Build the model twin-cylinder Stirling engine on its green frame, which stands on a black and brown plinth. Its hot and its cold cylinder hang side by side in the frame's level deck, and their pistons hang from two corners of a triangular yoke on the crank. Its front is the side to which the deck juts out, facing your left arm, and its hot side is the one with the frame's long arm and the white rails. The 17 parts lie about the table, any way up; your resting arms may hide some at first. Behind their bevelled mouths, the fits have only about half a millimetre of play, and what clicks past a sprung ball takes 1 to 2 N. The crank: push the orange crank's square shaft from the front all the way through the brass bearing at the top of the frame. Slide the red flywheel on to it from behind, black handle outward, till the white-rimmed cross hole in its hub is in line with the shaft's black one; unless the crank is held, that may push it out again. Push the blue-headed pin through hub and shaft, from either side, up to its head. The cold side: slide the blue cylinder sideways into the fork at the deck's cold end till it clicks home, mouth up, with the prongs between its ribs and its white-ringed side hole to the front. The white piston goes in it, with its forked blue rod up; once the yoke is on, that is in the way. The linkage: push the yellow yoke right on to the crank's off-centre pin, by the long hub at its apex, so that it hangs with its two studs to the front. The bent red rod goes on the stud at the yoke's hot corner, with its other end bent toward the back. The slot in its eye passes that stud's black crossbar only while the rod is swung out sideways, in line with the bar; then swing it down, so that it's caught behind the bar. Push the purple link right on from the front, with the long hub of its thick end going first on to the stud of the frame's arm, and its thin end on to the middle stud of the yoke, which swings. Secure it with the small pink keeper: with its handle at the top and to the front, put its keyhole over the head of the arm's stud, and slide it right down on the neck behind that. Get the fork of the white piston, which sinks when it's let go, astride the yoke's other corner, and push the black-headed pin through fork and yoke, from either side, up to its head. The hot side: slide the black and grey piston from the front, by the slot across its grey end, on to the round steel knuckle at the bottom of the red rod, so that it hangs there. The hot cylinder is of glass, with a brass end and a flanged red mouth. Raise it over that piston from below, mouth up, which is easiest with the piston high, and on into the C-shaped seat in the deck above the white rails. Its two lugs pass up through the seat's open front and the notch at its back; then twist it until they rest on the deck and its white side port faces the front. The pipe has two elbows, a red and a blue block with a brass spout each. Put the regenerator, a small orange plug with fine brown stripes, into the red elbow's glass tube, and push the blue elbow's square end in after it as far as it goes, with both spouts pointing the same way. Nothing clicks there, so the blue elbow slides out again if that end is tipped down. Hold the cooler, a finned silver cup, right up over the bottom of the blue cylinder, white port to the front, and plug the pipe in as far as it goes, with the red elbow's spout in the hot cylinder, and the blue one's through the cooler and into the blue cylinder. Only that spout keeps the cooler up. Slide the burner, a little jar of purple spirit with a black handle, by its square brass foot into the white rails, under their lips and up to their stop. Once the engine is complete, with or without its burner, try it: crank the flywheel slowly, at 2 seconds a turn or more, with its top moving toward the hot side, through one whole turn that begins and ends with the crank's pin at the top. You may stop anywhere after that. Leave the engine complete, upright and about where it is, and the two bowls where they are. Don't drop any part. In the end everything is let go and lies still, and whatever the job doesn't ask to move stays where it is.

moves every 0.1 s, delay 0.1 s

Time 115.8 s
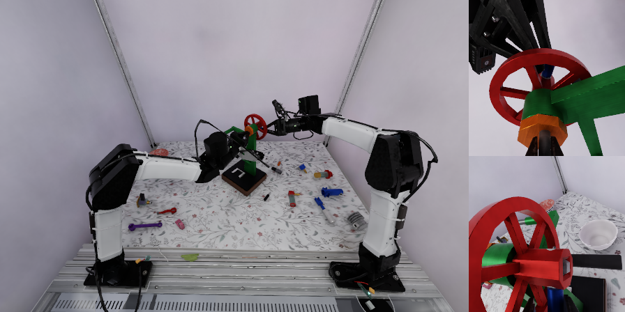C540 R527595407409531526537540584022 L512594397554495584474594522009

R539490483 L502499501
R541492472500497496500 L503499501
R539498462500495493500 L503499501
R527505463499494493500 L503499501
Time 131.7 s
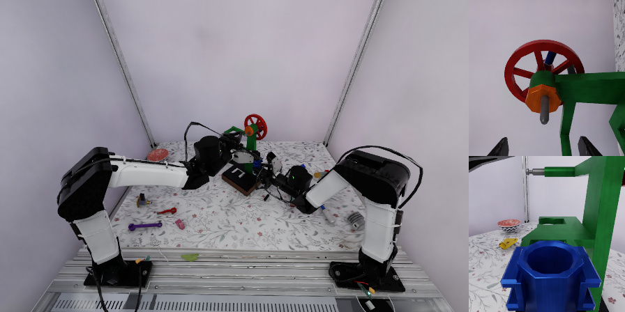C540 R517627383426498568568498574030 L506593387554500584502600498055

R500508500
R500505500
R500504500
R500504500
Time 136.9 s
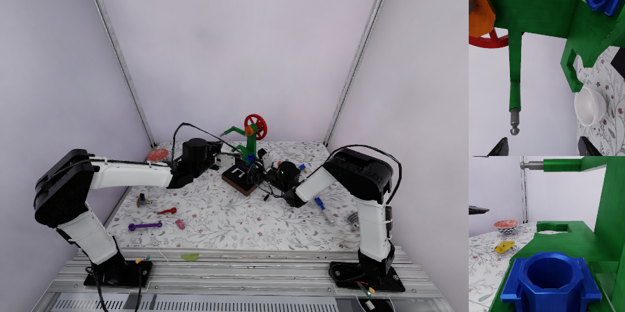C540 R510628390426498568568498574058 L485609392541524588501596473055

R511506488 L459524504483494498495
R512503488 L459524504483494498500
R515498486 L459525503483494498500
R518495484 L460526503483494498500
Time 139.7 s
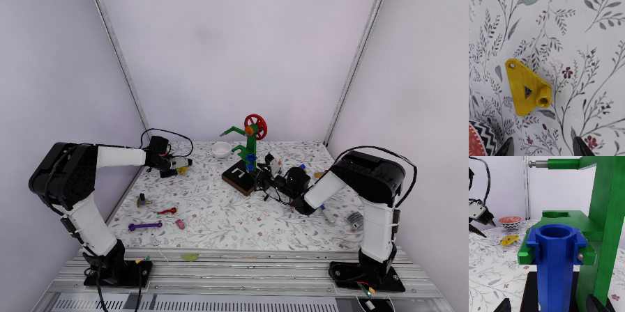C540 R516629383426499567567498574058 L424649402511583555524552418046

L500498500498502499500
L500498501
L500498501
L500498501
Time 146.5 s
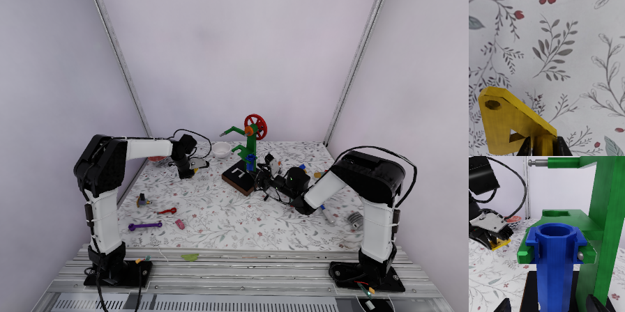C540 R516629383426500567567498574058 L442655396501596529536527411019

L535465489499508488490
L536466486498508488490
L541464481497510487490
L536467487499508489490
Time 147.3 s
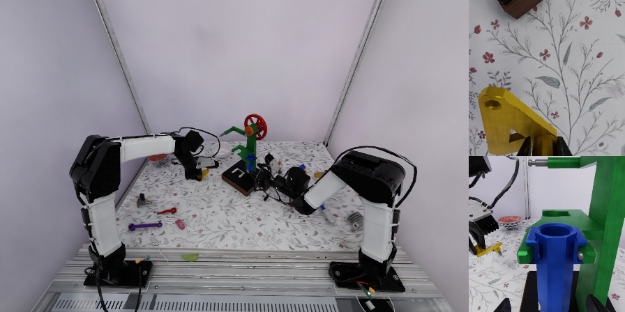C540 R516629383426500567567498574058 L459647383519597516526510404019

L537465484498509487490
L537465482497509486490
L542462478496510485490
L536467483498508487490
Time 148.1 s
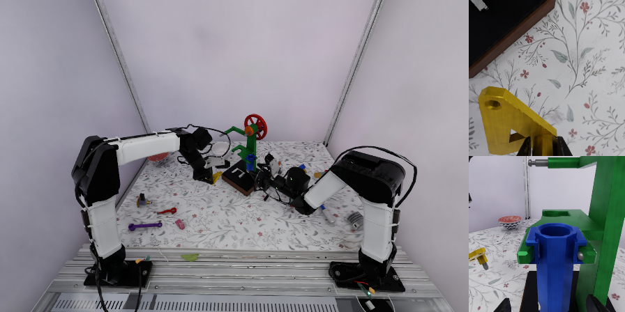C540 R516629383426500567567498574058 L475638371536593501513496401019

L536467479496509486490
L537467477495509486490
L542463474494511484490
L536469479496509486490
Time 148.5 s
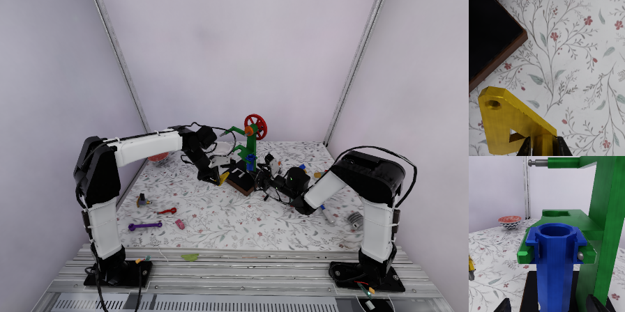C540 R516629383426500567567498574058 L483632365544589493505490401019

L536472477494509487490
L537474476493510487490
L541471474492510486490
L537476478493510487490
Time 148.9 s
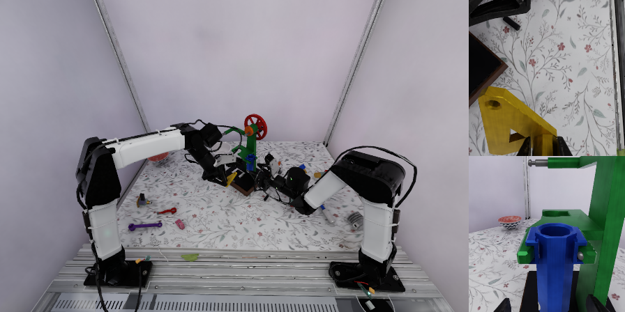C540 R516629383426500567567498574058 L492626358551585486497485401019

L532481479493509489490
L527484483493507490490
L527483485494507490490
L526483486495507490490
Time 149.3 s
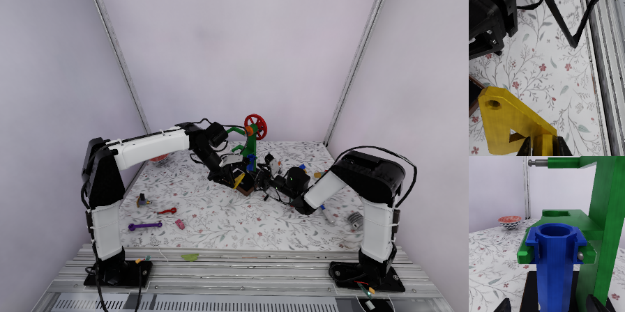C540 R516629383426500567567498574058 L498623353556580478490480403019

L524483488496506491490
L521485489496506492490
L520485490497505492490
L520486491497505492490
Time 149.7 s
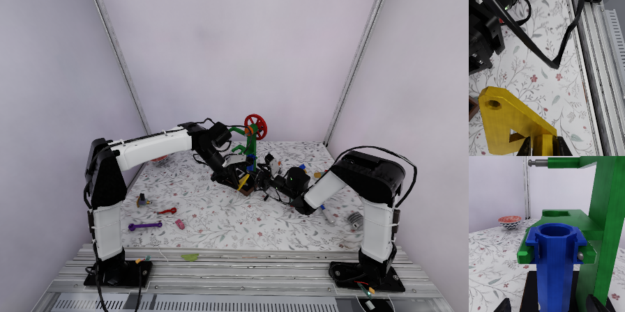C540 R516629383426500567567498574058 L502620350558577474486478404019

L519487491497505492490
L520486492497505492490
L518487495498505493490
L517487497499504493490
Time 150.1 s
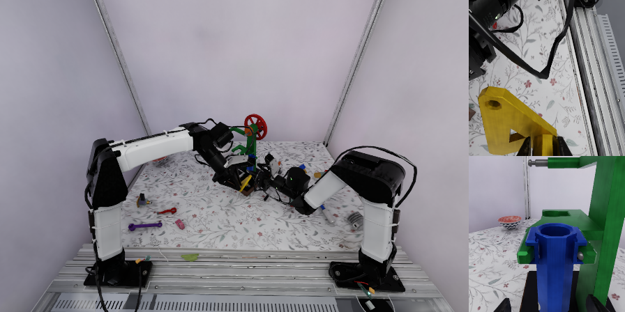C540 R516629383426500567567498574058 L504620348559575471484476404019

L514489497499504494490
L512490496499503494490
L512490497499503494490
L512490497499503494490
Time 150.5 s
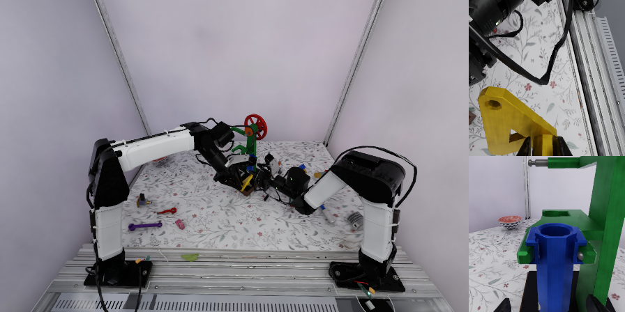C540 R516629383426500567567498574058 L505619348560575470483476404019

L511491498499503495490
L508493499500502496490
L505497500
hold
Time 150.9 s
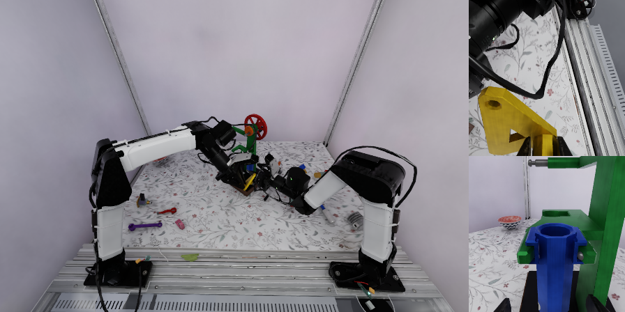C540 R516629383426500567567498574058 L507617347562572468480475405019

hold
hold
hold
hold
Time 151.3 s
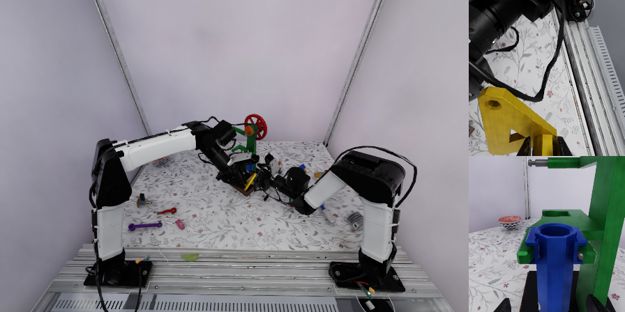C540 R516629383426499567567498574058 L508616347563571468480476405019

hold
R505497492503498493500
R511494485506497485500
R515491478509495479500
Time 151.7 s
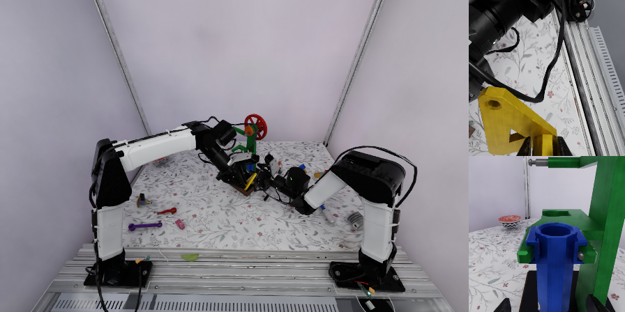C540 R516629383426500567567496574058 L508616347563571468480476405019

R517492473510494475500
R514502472509493472500
R512514472507494469500
R512521472506494467500
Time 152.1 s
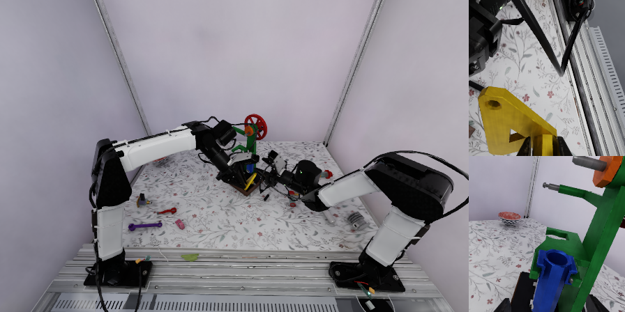C540 R521619377424503565562474574058 L508616347563571468480476405019

R513523473506495467500
R511523473506494467495
R509524473505494467495
R506525473505493467495
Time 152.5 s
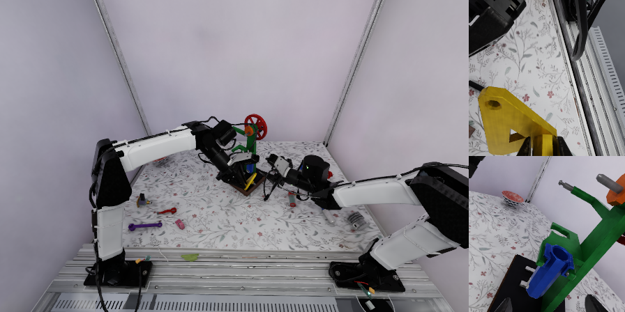C540 R525617372424514564550451571055 L508616347563571468480476405019

R505522474505494467500
R502516476507494468500
R502509478508494469500
R502506480509495470500
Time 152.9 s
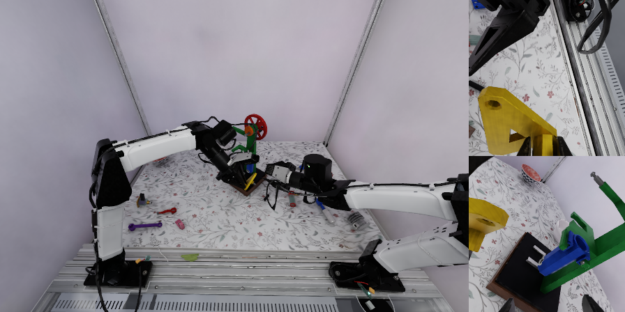C540 R526620365426529560530434569051 L508616347563571468480476405019

R502506480509495469500
R501506480509496469500
R502506481509496469500
R502505482510496469500
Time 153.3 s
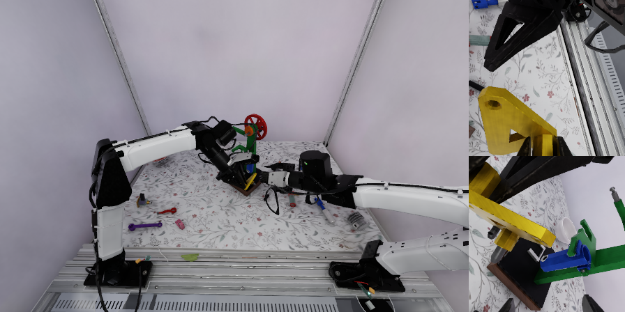C540 R525618360431540560508422562051 L508616347563571468480476405019

R503504482510496469500
R502502482510496469495
R502500482510497470495
R501500482511497469495
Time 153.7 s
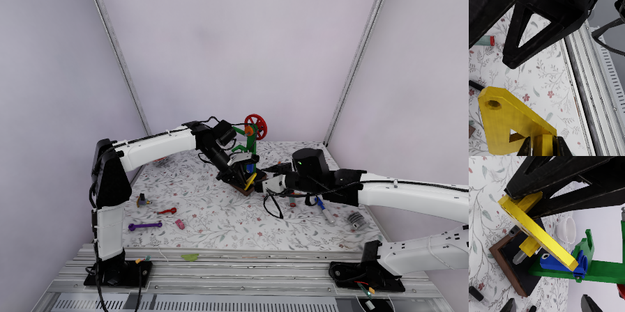C540 R524616355438549561484416552048 L508617347563571468480476405019

R501502483510497469500
R500503483510498468500
R501503484510498467500
R501500483511498467500
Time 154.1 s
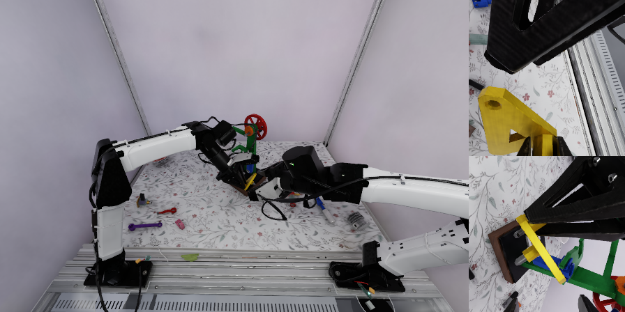C540 R521611349446555564462417540045 L508617347562571468480476405019

R501499483511498467500
R506503489508500474500
R510507495505501481500
R514512500503502487500
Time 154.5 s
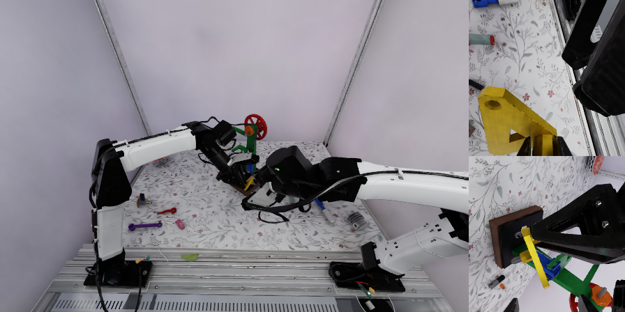C540 R518607344455559567443423530045 L508617347562571468480476405019

R512510501502502491500
R508508501501502493500
R507508500501502494500
R506508500500501495500
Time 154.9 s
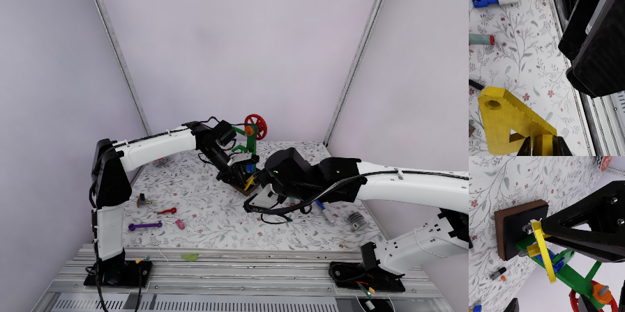C540 R520608344460560569439426529045 L508617347562571468480476405019

R503506499500501497500
R501505499
R500504499
R500503500
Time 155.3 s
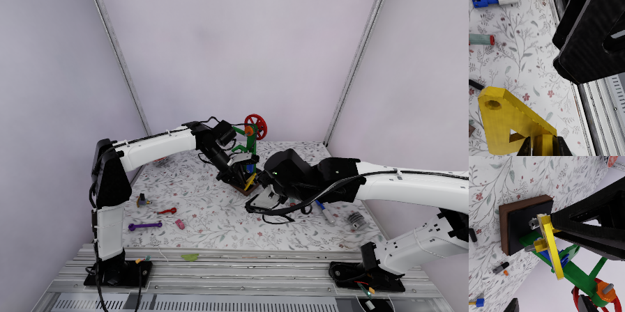C540 R522609345463561570437428529045 L508617347562571468480476405019

hold
hold
hold
hold
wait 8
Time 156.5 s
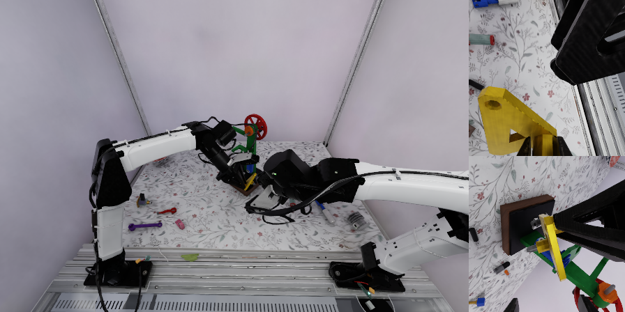C540 R522610345463562570436429530045 L508617347562571468480476405019

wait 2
R505498498495494500500 L499499497506504498490
R511496497489488501500 L498499494511508496490
R512492488485482501500 L496497492517512494490
R513487479483479501500 L496487491522515491490
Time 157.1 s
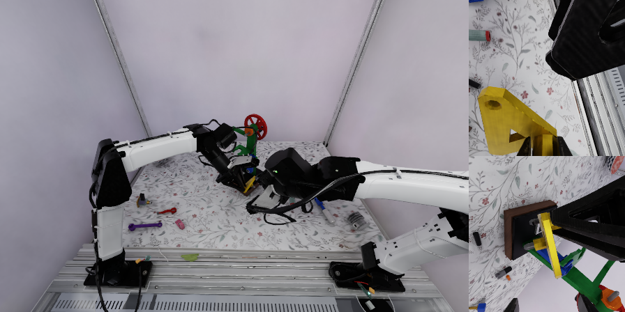C540 R523611345460565565436430531045 L507620345560573467477477405019

R502480463482477501505 L496478493525515489490
R493474453481476501505 L496476495526515488490
R493474461486481502500 L497480498521512490490
R492477459487483501500 L498484499519511492490
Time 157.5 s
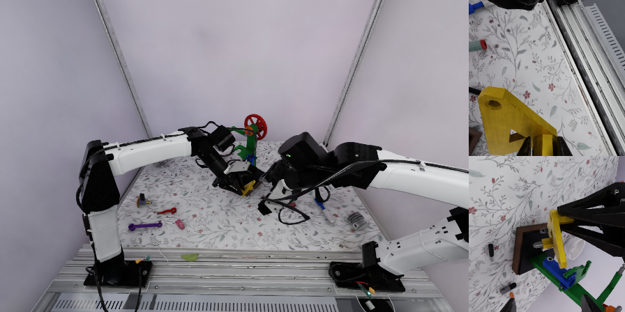C540 R524606338450573547432434531050 L505619342560575472464494407019

R493482459488485499500 L499486500517510493490
R490478457488486499500 L498488498517510493490
R492478465491489500500 L498486498515508493490
R497486477493493499500 L497483497518510492490
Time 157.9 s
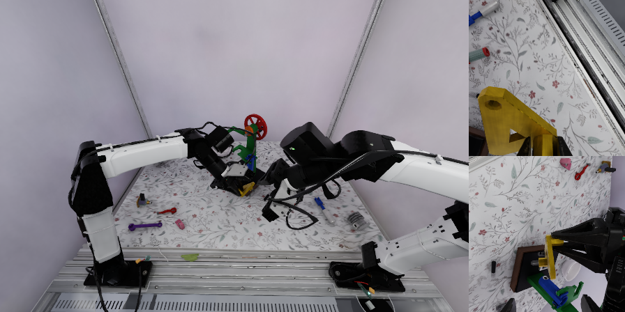C540 R521600328445577532428436528050 L504619340560576475455506411019

R502494486495496499500 L497482496520512491490
R502495491496498499500 L497483494523514491490
R501493493497498501500 L498483493525515491490
R500492494498498501500 L500484494526516490490
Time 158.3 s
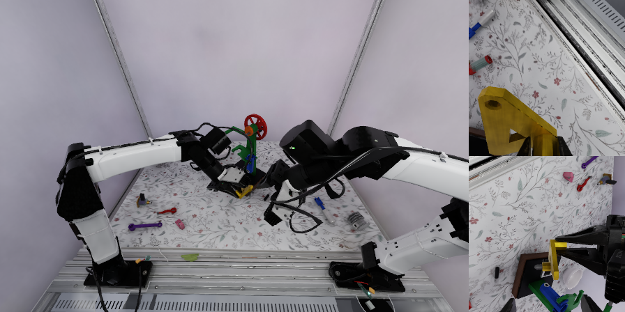C540 R521600325445579528426439528050 L502618338561577479447520418019

R499491494498498502500 L502484495526516490490
R499492496 L504486496525515490490
R499495497 L506486496524514491490
R500498498 L506487498521511492490
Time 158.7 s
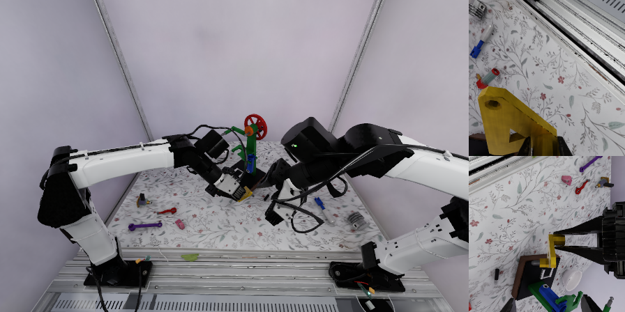C540 R521598324444579526427438528050 L502618334562577484436537432019

L507486499519509492490
L507486500518508492490
L508486500518508492490
L508486501516507493490
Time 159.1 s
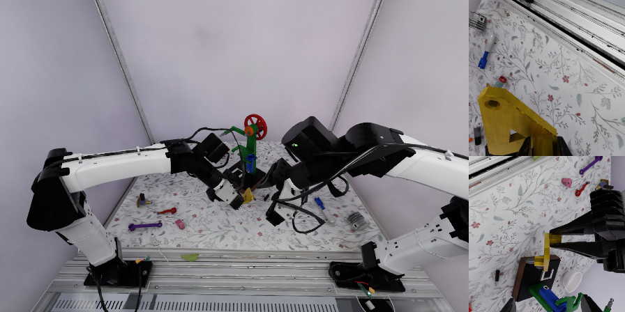C540 R521598323444579525426438528050 L503618332563577488432547445019

L506486503512505494490
L504486505509502495490
L503486505507501495490
L503486505506500495490
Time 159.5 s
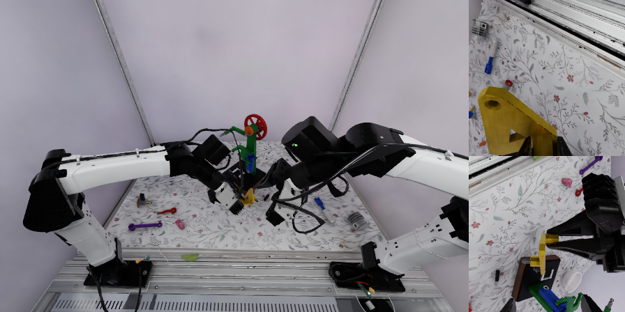C540 R521598323444579525426438528050 L504618331563577491430552452019

L503486504505500495490
L502487503504500496490
L501491502503500497490
L501496501
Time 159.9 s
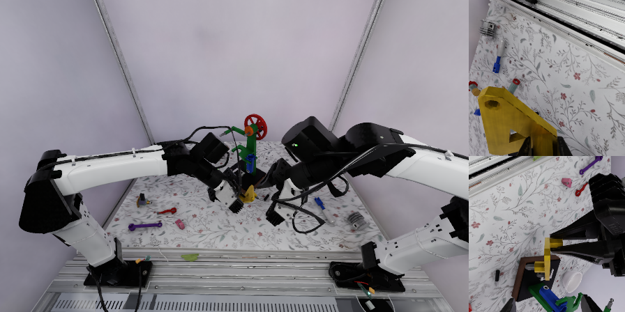C540 R521598323444579525426438528050 L504615332566575494431556454019

hold
hold
hold
hold
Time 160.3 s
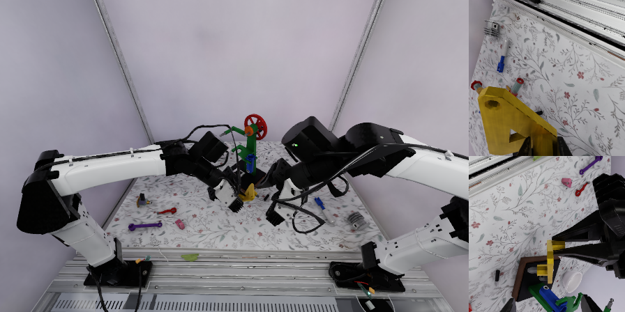C540 R521598323444579525426438528050 L505614332567574495432558455019

R496504502
R493509503
R489513505501500500500
R487518506
R486523507
R487525507
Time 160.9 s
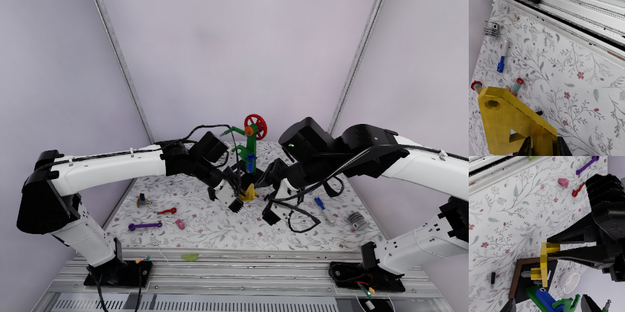C540 R519599324443578526427437528050 L505614332567574495432558455019

R488523507
R489521506
R491519506501500499500
R494516505
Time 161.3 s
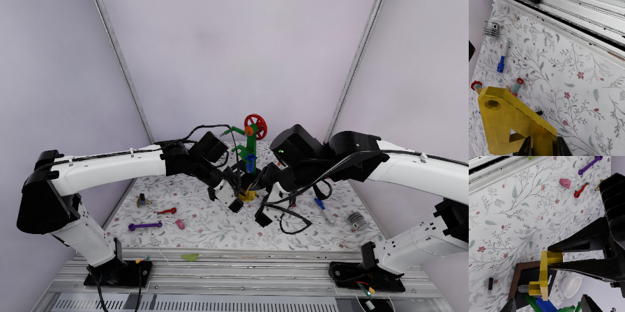C540 R515603325443578526427438528050 L505614332567574495432558455019

R495516504
R495517504
R495519504
R494520504
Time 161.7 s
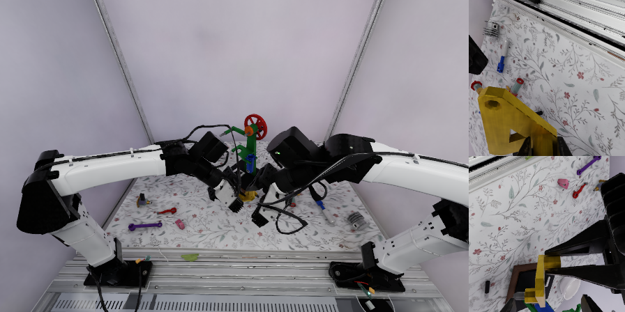C540 R514604326442577526428437528050 L505614332567574495432558455019

R496518503
R498514502
R500512501
R501512501
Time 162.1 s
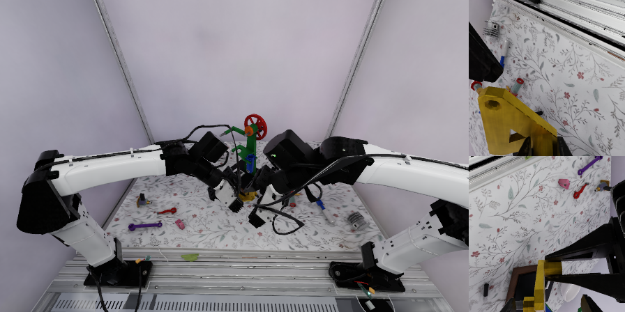C540 R512606326442578526428437528050 L505614332567574495432558455019

R501512501
R501512501
R501510501
R500506501
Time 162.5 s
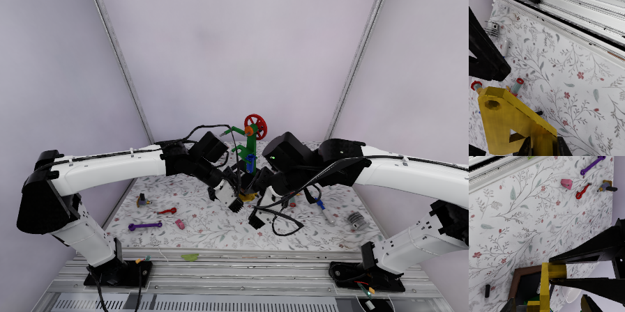C540 R512608326443578525427438528050 L505614332567574495432558455019

R500503501
hold
hold
R500500500500499499460
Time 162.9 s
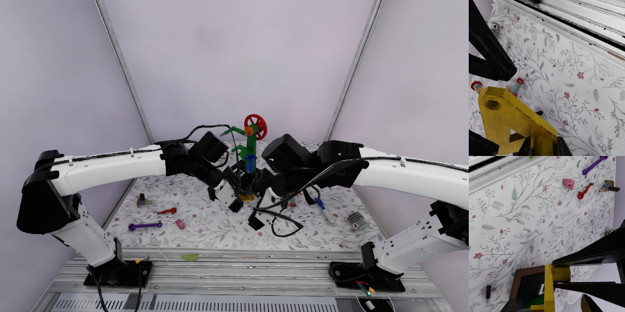C540 R512609326443578525427438528050 L505614332567574495432558455019

R500500500500499499460
R500500500500499499464
R501498500500499500489
R501498500500500500493
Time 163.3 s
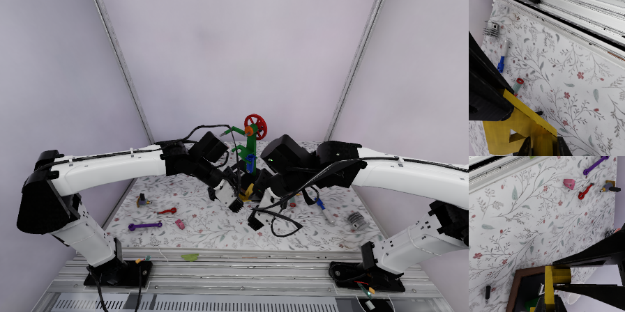C540 R512610327444579525426438528007 L505614332567574495432558455019

R501498499500499500493
R501498499500499500493
R501498499
R501498500
R501498499
R501498500
R501498499
R501498499
R501498499
R501498499
R501498500
R501498499
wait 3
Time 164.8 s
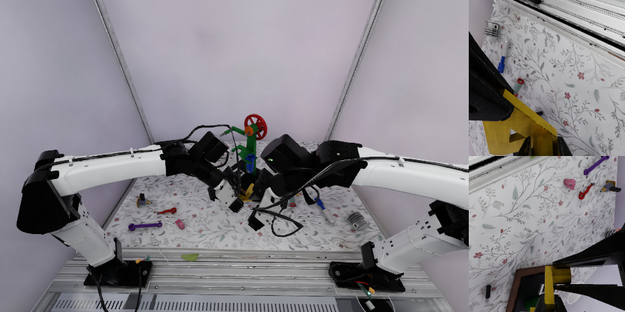C540 R512609326444579525426439527007 L505614332567574495432558455019

L499501500500500500521
L499501500500500500521
L499501500500500500520
R497497501500502503493
R495495501500502504493
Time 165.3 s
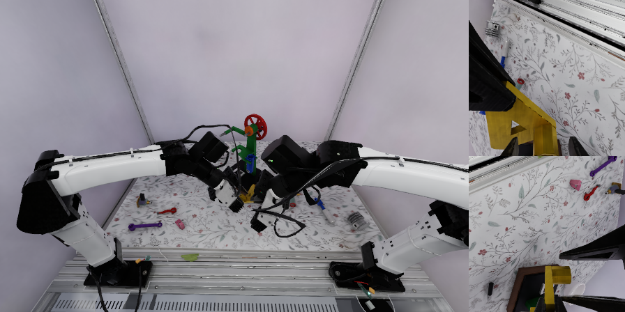C540 R514610326446580525423441525007 L505614332567574495432558455039

R495495502500502504493
R496495502500503504493
R496495502500503504493 L497498501
R497496502500502503493 L494493502
R498498502 L490488502
